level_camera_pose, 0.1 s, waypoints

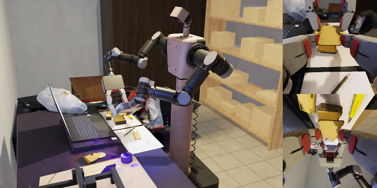R -149 775 1802, 25 70 -67, 94 -1 34, 68. L -136 794 1777, -32 57 76, 93 3 37, 68. Camera 859, 0 34 94, 100 0 0
R463694700525570433594499534068 L466699694468557576593503537068

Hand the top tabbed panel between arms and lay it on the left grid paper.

R463694701525570434594499534067 L466699694468557576593503537065
